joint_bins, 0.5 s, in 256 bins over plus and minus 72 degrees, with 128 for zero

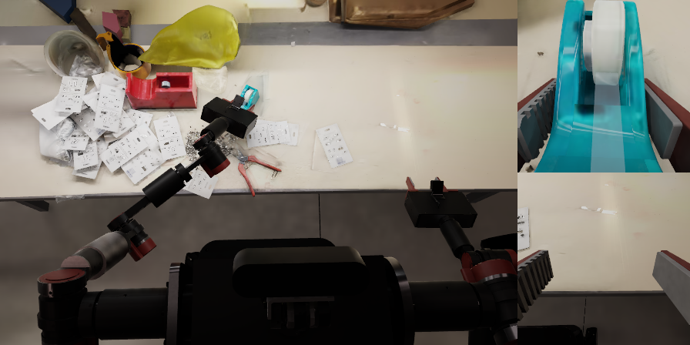R joints 65 -70 -69 -137 27 63 3, 310 -407 129, 79 -1 -62, -2 -100 -1, 70. L joints -113 -94 143 -74 10 46 -34, 603 77 29, 68 -36 -64, -47 -88 0, 49. Camera 17 50 1187, 30 -1 -95, -2 -100 0

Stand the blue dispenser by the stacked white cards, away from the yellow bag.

128 128 128 128 128 128 128 255 126 128 128 121 125 136 131 109
